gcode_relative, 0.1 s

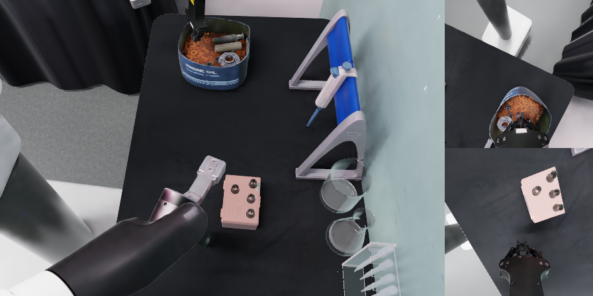R 448 -66 70, 7 19 -98, 95 -32 1, 15. L 379 435 149, -6 -5 -100, -51 86 -1, 3. Camera 533 -286 888, -6 48 -88, 99 12 0

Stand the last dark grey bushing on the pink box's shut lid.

T1 G91 G1 X5.2 Y5.3 Z5.9 A5.6 B-1.9 C-1.2 S0.0
T2 G91 G1 X3.2 Y-6.3 Z2.6 A-0.8 B1.4 C5.6 S0.0
